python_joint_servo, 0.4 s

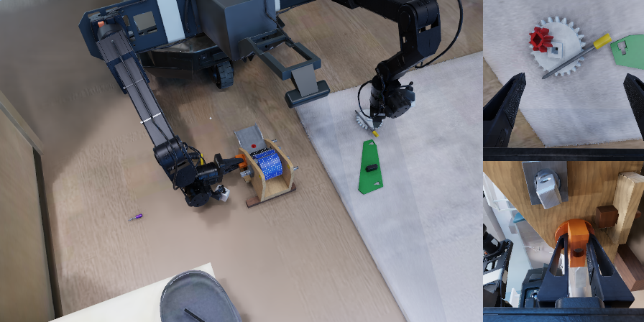R joints 10 123 -61 -59 72 14, 231 -98 75, 1 99 -15, -5 -15 -99, 16. L joints 3 89 -43 -22 16 -57, 253 394 122, -8 32 -95, 82 -51 -24, 92. Camera 806 -337 1129, -47 20 -86, 39 92 0
right.servo_j([0.180, 2.147, -1.062, -1.022, 1.253, 0.249])
right.gripper.move(0.016)
left.servo_j([0.044, 1.546, -0.752, -0.384, 0.275, -0.996])
left.gripper.move(0.092)

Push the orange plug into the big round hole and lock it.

right.servo_j([0.182, 2.145, -1.067, -1.017, 1.249, 0.253])
right.gripper.move(0.037)
left.servo_j([0.053, 1.553, -0.749, -0.396, 0.259, -0.941])
left.gripper.move(0.052)
